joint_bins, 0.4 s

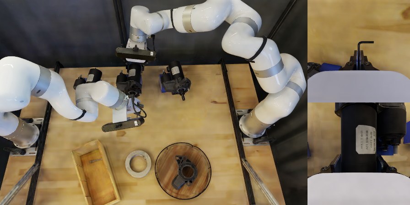R joints 138 -44 -173 102 20 65 -131, 297 16 97, -36 16 -92, 9 99 14, 63. L joints -7 15 13 45 1 8 94, 72 5 84, 12 -37 -92, 2 93 -37, 3. Camera -324 -67 998, 43 -1 -90, -4 -100 -1

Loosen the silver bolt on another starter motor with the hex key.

128 128 128 128 128 128 128 63 97 161 127 210 132 247 54 1
